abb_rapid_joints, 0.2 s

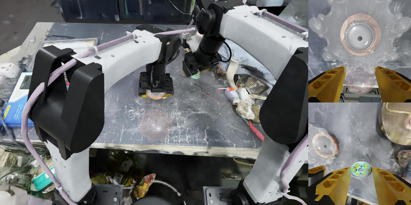R joints 15 116 100 -65 -1 -9, 411 -118 103, 15 7 -99, 41 -91 0, 44. L joints -32 119 95 -67 0 -33, 337 24 63, 0 1 -100, 3 -100 -1, 61. Camera 35 15 571, 46 3 -89, 2 -100 -2
T_ROB_R: MoveAbsJ [14.5,115.9,99.9,-65.0,-1.4,-9.2], vmax, fine, tool0;
T_ROB_R: g_MoveTo 44.2;
T_ROB_L: MoveAbsJ [-31.7,118.6,95.3,-66.9,0.1,-33.2], vmax, fine, tool0;
T_ROB_L: g_MoveTo 61.0;

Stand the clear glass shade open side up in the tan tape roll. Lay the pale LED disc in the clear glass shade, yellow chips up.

T_ROB_R: g_MoveTo 33.8;
T_ROB_L: MoveAbsJ [-31.7,118.6,95.2,-66.9,0.1,-33.3], vmax, fine, tool0;
T_ROB_L: g_MoveTo 80.2;
